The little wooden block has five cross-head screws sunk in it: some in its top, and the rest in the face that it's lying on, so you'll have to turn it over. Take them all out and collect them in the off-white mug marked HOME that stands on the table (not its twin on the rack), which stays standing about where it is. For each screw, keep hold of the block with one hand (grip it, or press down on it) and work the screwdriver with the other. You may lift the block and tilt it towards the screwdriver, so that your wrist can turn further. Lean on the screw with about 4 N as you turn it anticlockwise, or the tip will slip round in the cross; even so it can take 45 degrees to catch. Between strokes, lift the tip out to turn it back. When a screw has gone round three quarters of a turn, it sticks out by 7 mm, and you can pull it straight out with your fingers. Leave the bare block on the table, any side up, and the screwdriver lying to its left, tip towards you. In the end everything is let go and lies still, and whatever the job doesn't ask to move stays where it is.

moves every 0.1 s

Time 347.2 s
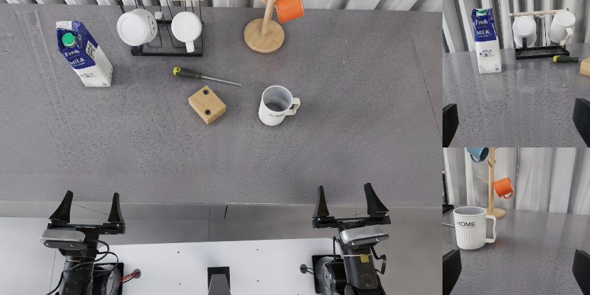C571 R571665281495501600600494505100 L428671277502508600600502497099

R498500501497499499492 L500498501498500501494
R496500502494498498492 L500496501495500503494
R492499503486495496475 L500492504489500506480
R488496505480493493479 L500486506484501509483
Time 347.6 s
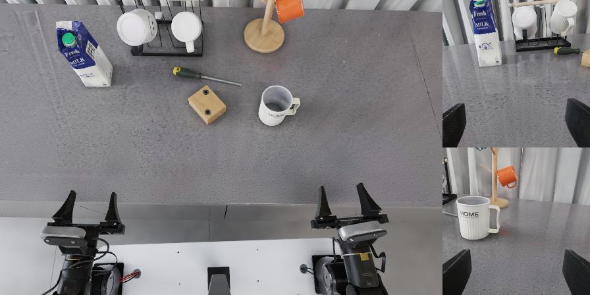C571 R570667281492511599599493509077 L428671278502516599600505497082

R484493505474490489466 L501480510479503512470
R482494505470488487476 L503479513475504514477
R482495504470487486488 L505481516473507515481
R483496503472488487500 L505483518472508515491
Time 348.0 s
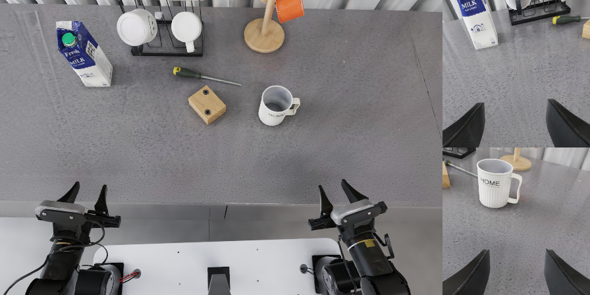C571 R564666282483543588596486526048 L428666281502544590598516490051

R487497502478490488500 L506487519474510514495
R490498502482492490500 L507489519475511512500
R494498502487494491500 L508492516480510508500
R496497501490496493500 L507494513483508505500
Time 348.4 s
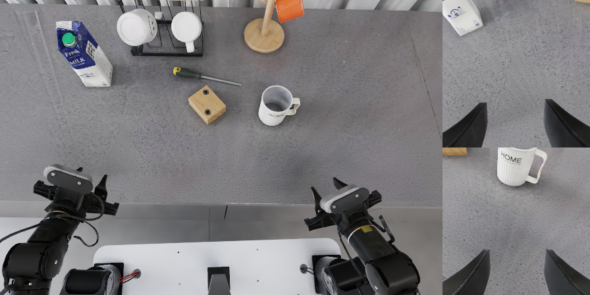C571 R560666282480561576591483538048 L429662286503566575594524475048

R498496501493497495500 L506496509488506503500
R499496501494498496500 L506496506490505502500
R500497501496498496500 L505496504493504501500
R500497501496498497500 L504496503494503501500
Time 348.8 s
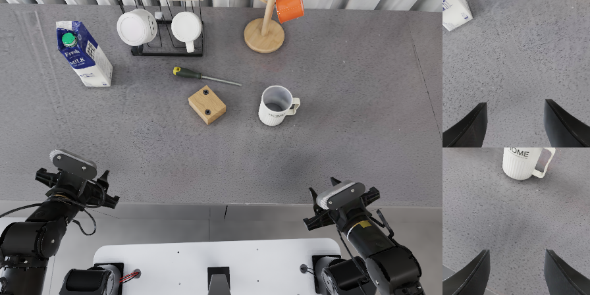C571 R560666282480566572589482541048 L430662289504574567592524468048

R500497501498499497500 L504496501496503500500
R500496501 L504496500497502500500
R501496501 L504496499
R502496501 L503496499
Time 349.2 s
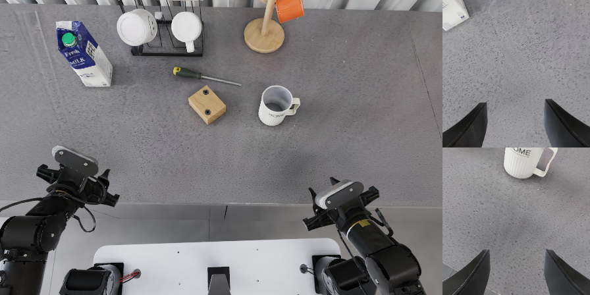C571 R559666282480567572589482542048 L430662290504575566591524466048

R502496501 L503496498
R502496501 L503496498
R502496501 L503496498
R502496501 L503496498
R502496501 L503496498
R502496501 L502496498
R502497501 L502496498
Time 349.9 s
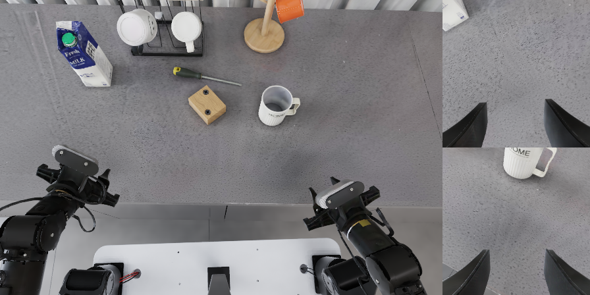C571 R559665282480567571589482542048 L430661290505575565591524466048

R502498501 L502497498
R501498501 L502498499
L502498499
R501498501 L502498499
R502498501 L502498499
R501498501 L502498499
R501498500 L502498499
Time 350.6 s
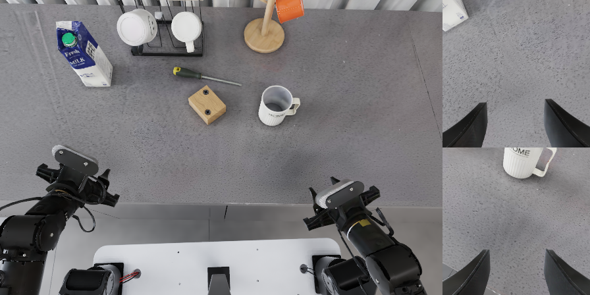C571 R560665282480567571589482542048 L431661290505576565591524465048

R501498500 L501499499
R501498501
R501498501
R501498501
R497497507502498499500 L503497504499502500500
R492495513504495498500 L505495509499504500500
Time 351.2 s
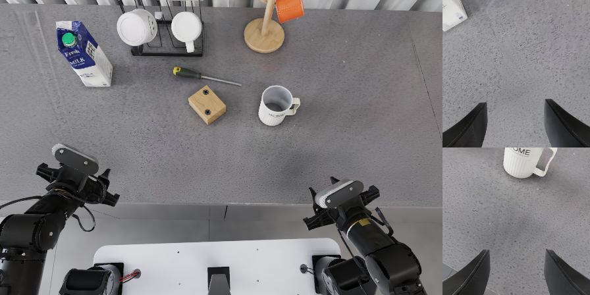C571 R559666283480567571588481543048 L431661290505576565590524464048

R480492529510490497500 L511490522499509502500
R470489543516485495500 L515487532499513503500
R455487554524480494500 L521486545499517504500
R445487558530476493500 L526486553499521504500
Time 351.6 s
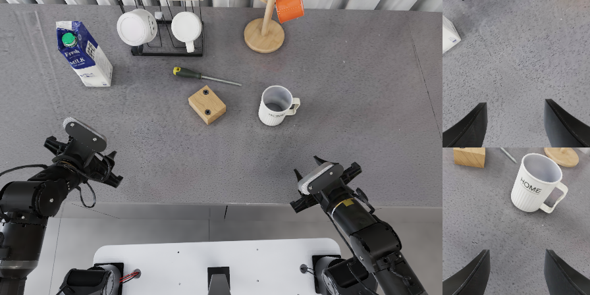C571 R549664296471557577580470552048 L435658303511579561584525451048

R441487552533476494500 L527490553499521504500
R441485544534477494500 L526492548500520503500
R451485530530482496500 L522494537501517502500
R461484519527486497500 L519494527502514501500
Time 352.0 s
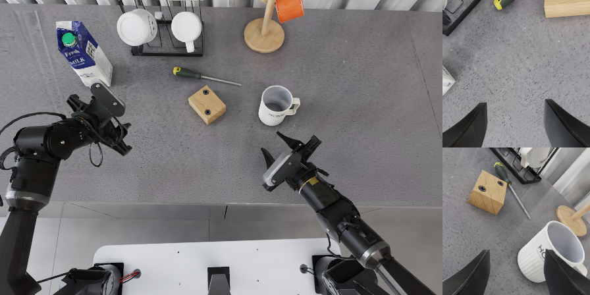C571 R531666309455537581562448559048 L441658320520581555571527435048

R474484511521491500500 L515493518502511500500
R480484507517494501500 L513492512502508500500
R486483503514496502500 L510491506502506499500
R489483501512497502500 L509490503502505499500
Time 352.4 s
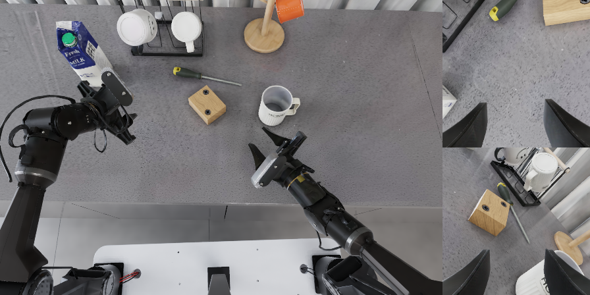C571 R524666312449527581557439556048 L443659327523582553565528429048

R494484501510498503500 L508490500502504498500
R496484500509498503500 L507489498502503498500
R497484500507499503500 L506488495502502498500
R498484499506499503500 L505487494503502498500
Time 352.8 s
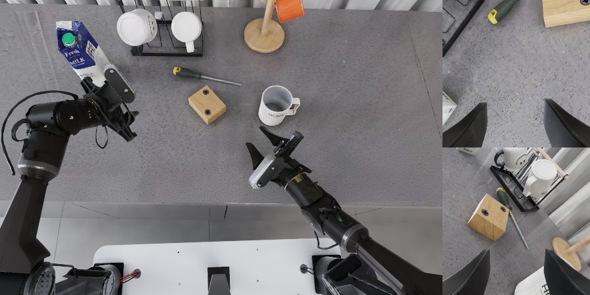C571 R523666312448524582556438555048 L444660329524582552563528428048

R499483499506499503500 L505487493503502498500
R500483499506499503500 L505487493503501498500
R500483499506500503500 L505487493502501497500
R499483498505500503500 L504487493502501497500
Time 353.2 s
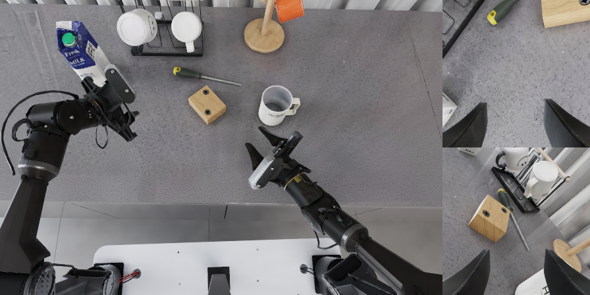C571 R523666312447524581555437555048 L444660329524582552562528427048

R500483499505500504500 L504487493502501498500
R500484499505500503500 L504487492503501498500
R500484499505500503500 L503487492503500498500
R500484499505500504500 L503487492502500498500
R501484499505500503500 L503487492502500498500
R500483499505500503500 L503487492503501498500
R500483499505500504500 L503487492503501498500
R501483499505500504500 L503487492503501498500
R501483499505500503500 L503487492502500498500
R500483499505500504500 L503487492502500498500
R500484498505500503500 L503487492503500498500
R500484499505500503500 L503487492503501498500
R500483499505500503500 L503487492503501498500
R500483499505500503500 L503487492503501498500
R500483499505500503500 L503487492502500498500
R501484499505500503500 L503488492502500498500
R501484499505500503500 L503489493
R500484499505500503500 L503489493502501498500
R500483499505500503500 L503489493
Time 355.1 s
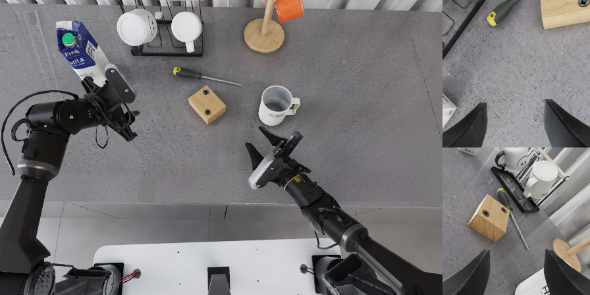C571 R523666312447524581555437555048 L444660329525582552562528427048

R500483499505500503500 L503489493
R501483499505500503500 L502489493
R501483499505500503500 L502489493
R500484499505500503500 L502491494
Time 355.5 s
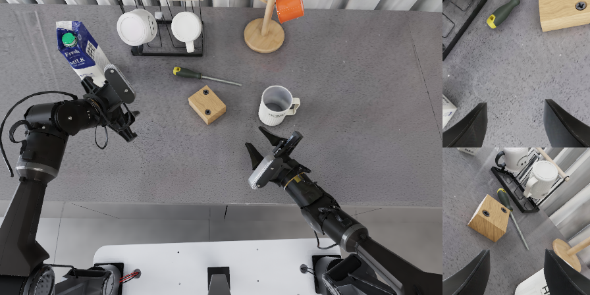C571 R523666312447524581555437555048 L445658328525581553562528427048

R500484499505500504500 L501493496
R500483499505500504500 L501494496
R500483499505500503500 L501494496
R501484499505500503500 L501494496
R501483499505500503500 L501494496
R500483499505500503500 L501494496
R500484499505500503500 L501495496
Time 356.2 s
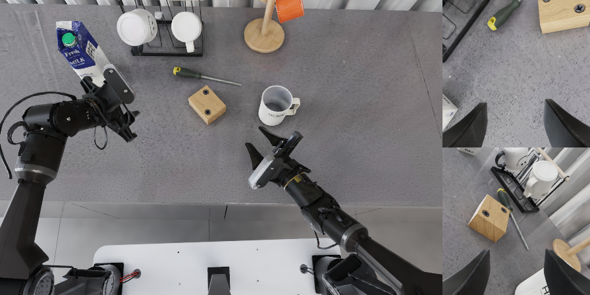C571 R523666312447524581555437554048 L445657327526580554562528427048

R500483499505500503500 L500497497
R501483499505500503500
R500483499505500503500
R500483499505500503500
R500483499505500503500
R501483499505500503500 L502502505500501500500
R501483499505500503500 L505502510500503501500
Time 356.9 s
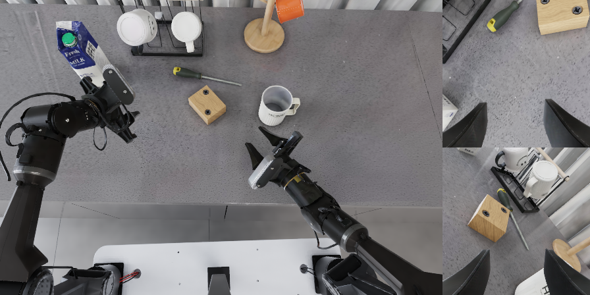C571 R523666312447524581555437554048 L445657327526580554562529427048

R500484499505500503500 L511506524501508501500
R500484499505500503500 L517510536501512502500
R500483499505500503500 L521514542502515502500
R501483499505500503500 L523516543502516502500
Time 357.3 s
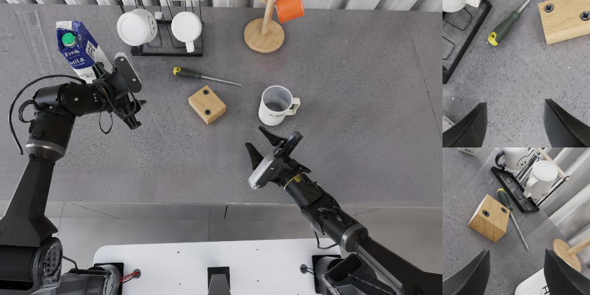C571 R523666312447524581555437554048 L449660338531580551552531420048

R501484499505500503500 L521515535502514501500
R500483499505500503500 L519512528502512500500
R500483499505500504500 L516507519502509500500
R500483499505500503500 L513503515502507500500
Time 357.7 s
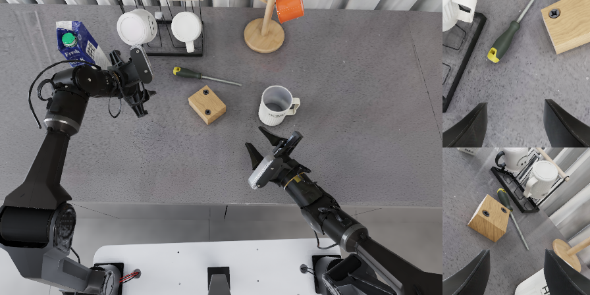C571 R523666312447524581555437554048 L453666348536580548541532415048

R501483499505500503500 L511500510502506500500
R501483499505500503500 L510499507502505499500
R501483499505500504500 L509498504502504499500
R500483498505500504500 L508496503501503499500
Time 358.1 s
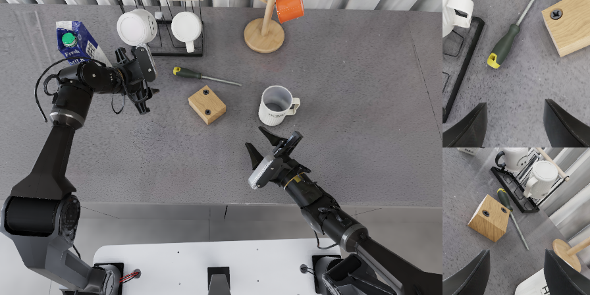C571 R523666312447524581555437555048 L454668351538580547538533413048

R500483498505500504500 L507494502
R500484499505500503500 L506493501
R500483499505500503500 L506493499
R500483499505500503500 L506493498
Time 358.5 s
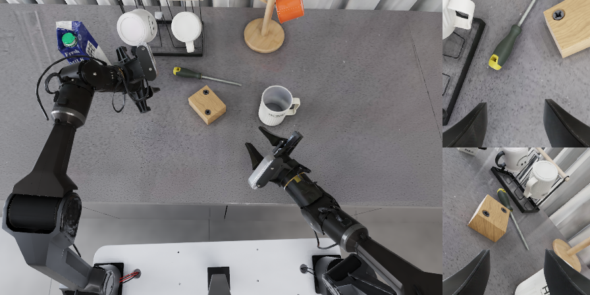C571 R523666312447524581555437555048 L455669352538580547537533413048

R500483499505500503500 L506493498
R501484499505500503500 L505493498
R501483499505500503500 L505493498
R500484499505500503500 L505493498
R500484499505500503500 L505493498
R501484499505500503500 L505493498
R501484499505500503500 L504494498
R500484499505500503500 L504494499
R500484499505500503500 L504494499
R501484499505500503500 L504494499
R501484499505500503500 L504494499
R500484499505500503500 L504494499
R500484499505500503500 L503495499
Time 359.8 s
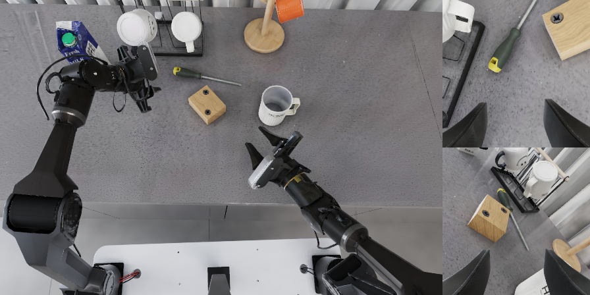C571 R523666312447524581555437554048 L455668352538580547537533413048

R500484499505500503500 L502496499
R501484499505500503500 L502496499
R501484499505500503500 L502496499
R501484499505500503500 L502496499
R500484499505500504500 L502496499
R500484499504500504500 L502496499
R500487499504500503500 L502496499
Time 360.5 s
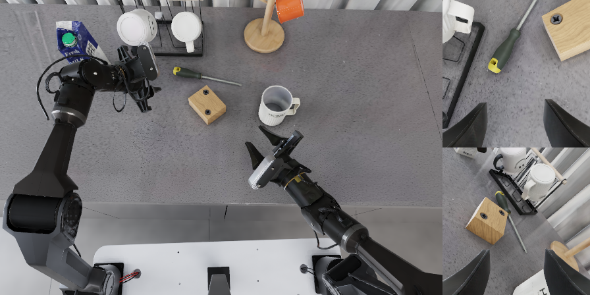C571 R522665312447522582556436554048 L456668352539580547537533413048

R501489499503500503500 L501497499
R501489499503500502500 L501498499
R501489499503500502500 L500498499
R500490498503500502500 L500498499
R500490498502500502500 L500498500
R500490499503500502500 L500498500
R501490499503500502500 L500498499
R501491499502500502500 L500498499
R500491499502500502500 L500498500
R500491499502500502500 L499498500
R500491499502500502500 L499498500
R501491499502500502500 L499498499
R501491499502500502500 L499498500
R501491499502500502500 L500498500
R500491499502500502500 L499498499
R500491499502500502500 L502501504501502500500
R500491499502500502500 L504505509502504500500
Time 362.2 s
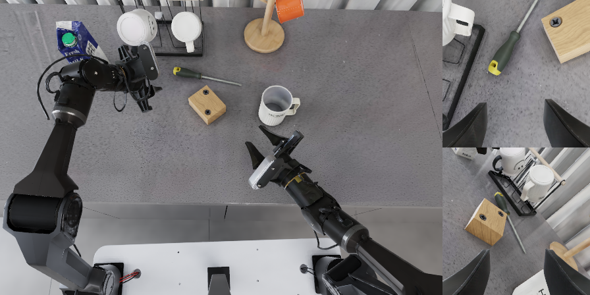C571 R523665312447522582556437553048 L456667352540579547536534413048

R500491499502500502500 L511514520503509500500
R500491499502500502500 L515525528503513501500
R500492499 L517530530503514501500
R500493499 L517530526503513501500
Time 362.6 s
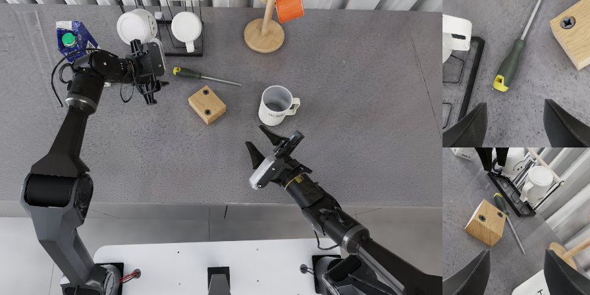C571 R523664312447521582556436553048 L460675361545578544524537410048

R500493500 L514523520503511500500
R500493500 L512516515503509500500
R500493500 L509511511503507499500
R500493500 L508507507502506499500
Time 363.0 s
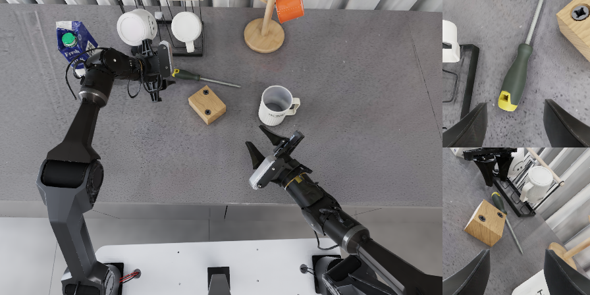C571 R523664312447521582556436553048 L464682367549577542515539409048

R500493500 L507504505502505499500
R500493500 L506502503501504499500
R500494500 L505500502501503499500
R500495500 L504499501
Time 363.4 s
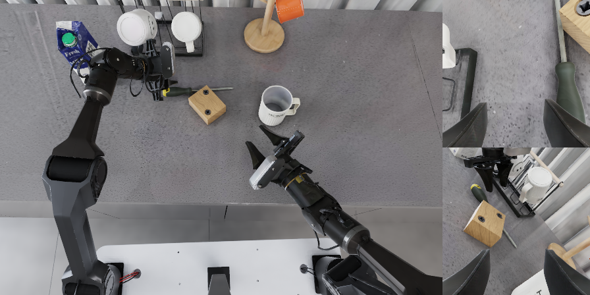C571 R523663312447521582556436553048 L465685369550576541512541409048

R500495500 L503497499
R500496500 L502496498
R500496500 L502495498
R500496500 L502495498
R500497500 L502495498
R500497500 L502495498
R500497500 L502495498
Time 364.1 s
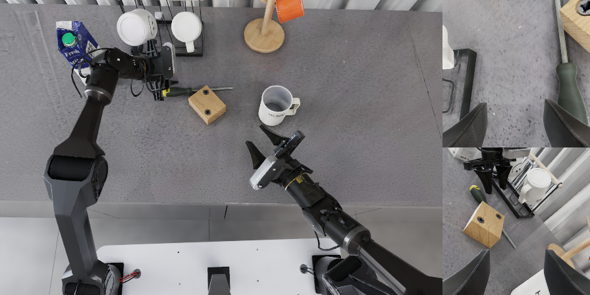C571 R523663312447520582557436552048 L465686369551576541512541409048

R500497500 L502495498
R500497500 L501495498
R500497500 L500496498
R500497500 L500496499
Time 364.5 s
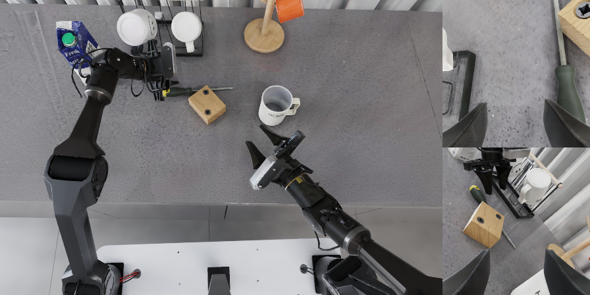C571 R523663312447520582557436552048 L466685369551576540512540409048

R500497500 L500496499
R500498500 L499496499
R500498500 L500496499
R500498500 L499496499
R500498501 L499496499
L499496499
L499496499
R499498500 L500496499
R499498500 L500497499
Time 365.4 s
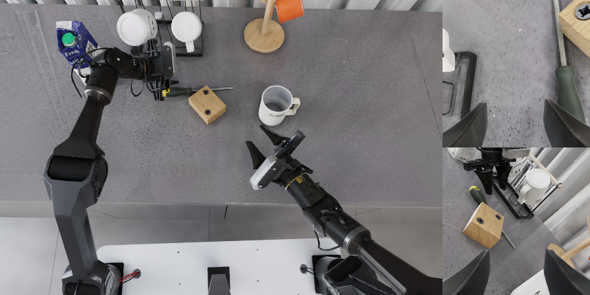C571 R523663312446520582557437552048 L466685369551576540512540409048

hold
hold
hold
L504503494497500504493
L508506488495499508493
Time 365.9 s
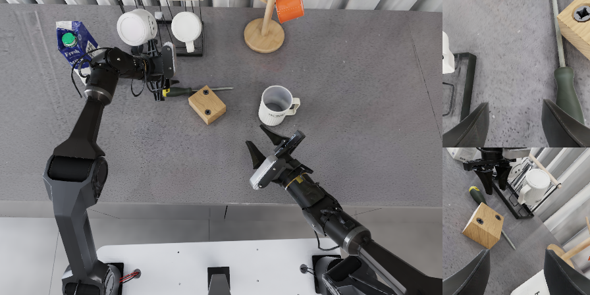C571 R523663312446520582557437552048 L466685368550577539511540409044

L513509480492496514489
L514510475491493520492
L510508479493492519500
L503507484495492516500
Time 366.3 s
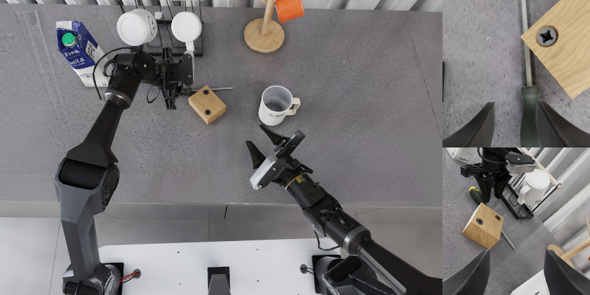C571 R523662312446519582557437552048 L473686360535588533508533406035

L497505493498494511500
L493503498499495509500
L492503501500496507500
L493502502501498505500
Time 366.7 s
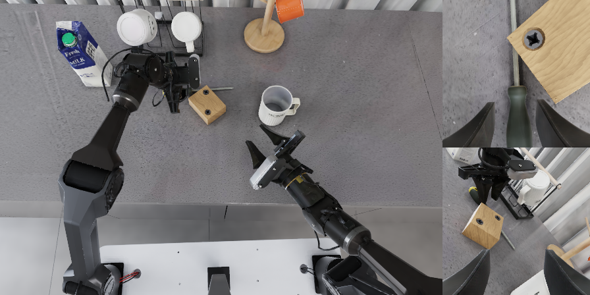C571 R523662312446519582557437552048 L473687358528591532510530405035

L494501504502498504500
L494501505502499503500
L494501505502499503500
L494501505502499503500
L494501505502499503500
L494501504502499503500
L494501505502499503500
L494501505502499503500
L494501505502499503500
L494501505502499503500
L493501505502499503500
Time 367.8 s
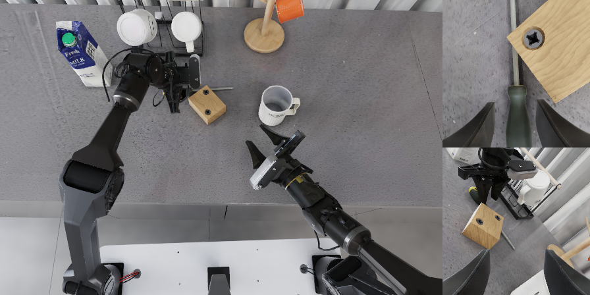C571 R523662312446519582557437552048 L473687358527591532510531405035

L494501504502499503500
L496501504
L497500503
L498500503
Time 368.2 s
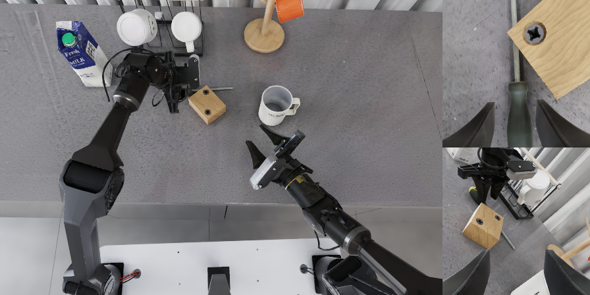C571 R523662312446519582557437552048 L472687358526591533509531405035

L498500503
L498500503
L498500503
L498500503
L498500503
L498500503
L499500502
hold
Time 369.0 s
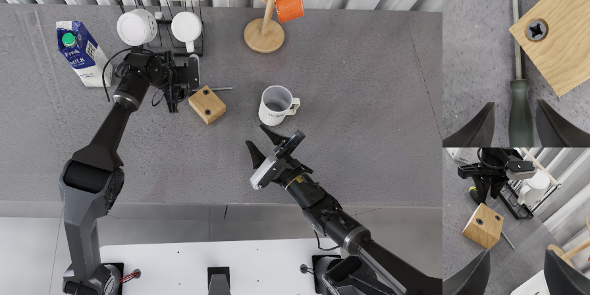C571 R523662312446519582557437552048 L472687358525591533509532406035

hold
hold
hold
hold
hold
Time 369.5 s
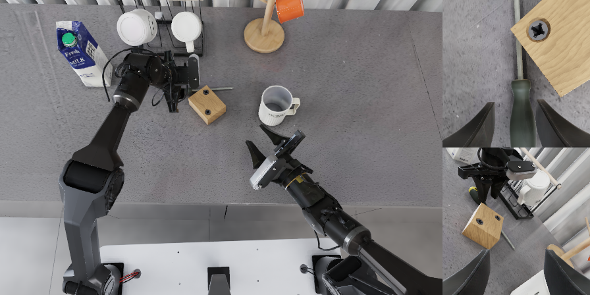C571 R523662312446519582557437552048 L472687359525591534510532406035

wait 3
L503507503
L505514505
L507520506
L507526506499499500500
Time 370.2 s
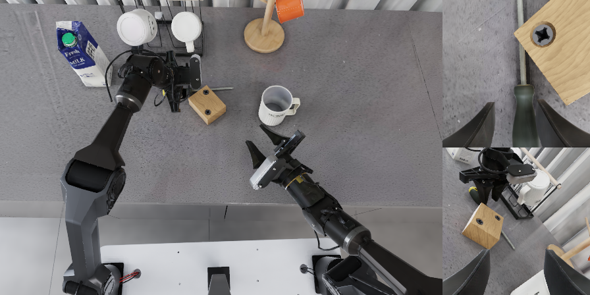C571 R523662312446519582557437552048 L473689360525590535510534406035

L505524505
L504520503
L502513502499500500465
L501509501499500500465
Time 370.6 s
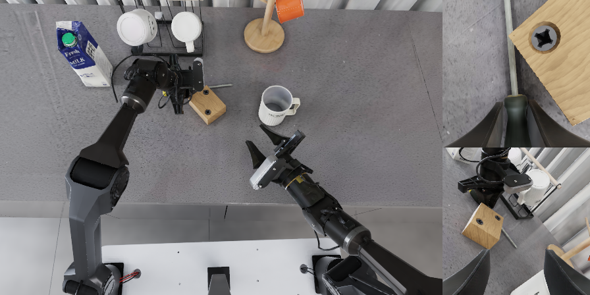C571 R523662312446519582557437552048 L474693361525590535511533406019

L500507501499500500480
L500507501499500500482
L500507501499500500482
L500507501499500500482
L500507500
L500507501
L500507500
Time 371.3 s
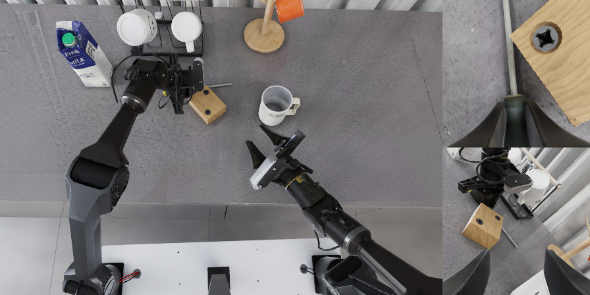C571 R523662312446519582557437552048 L474693361525590535511534406018

L500506500
L500506500
L500506500
L500507500
L500506500
L500506500
L500506500
L500506500
L500506500
L500506500
L500506500
L500506500
L500506500499500500514
L500505500499500500511
L500505500499500500508
hold
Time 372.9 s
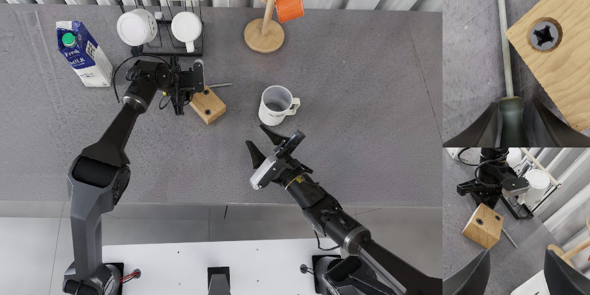C571 R523662312446519582557437552048 L474695361524591534511532406028

L500498500
L500498500
L501499500
L501501501
L501502501
L502503501
L502504501
